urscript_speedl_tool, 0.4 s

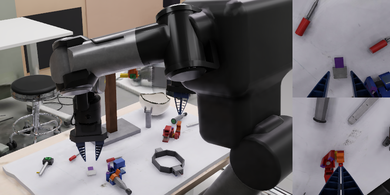R 135 676 1428, -8 96 -25, 96 0 -29, 2. L -188 720 1157, -2 100 7, 98 1 18, 33. Camera 768, 0 40 92, 100 0 0

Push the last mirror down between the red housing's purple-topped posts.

speedl(in_tool([0.000, 0.000, 0.000, 0.00, 0.00, 0.00]), a=5) # right
rq_move(252) # right
speedl(in_tool([-0.033, -0.002, -0.015, -0.03, -0.14, -0.09]), a=5) # left
rq_move(172) # left
